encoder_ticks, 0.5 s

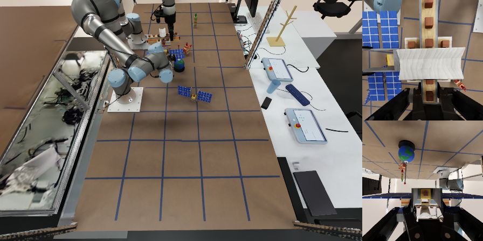R joints 53 -100 122 -46 -46 16, 323 -214 293, -9 95 -29, -99 -10 -2, 63. L joints -126 -97 -88 -85 91 -223, 363 -57 317, 0 1 -100, -11 99 1, 32. Camera 434 -1131 991, -1 49 -87, 100 -1 -1
2652,913,3436,1521,1530,2228,63,610,940,1047,1086,3087,-487,32

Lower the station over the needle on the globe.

2650,915,3434,1521,1528,2227,23,610,940,1046,1086,3087,-487,0
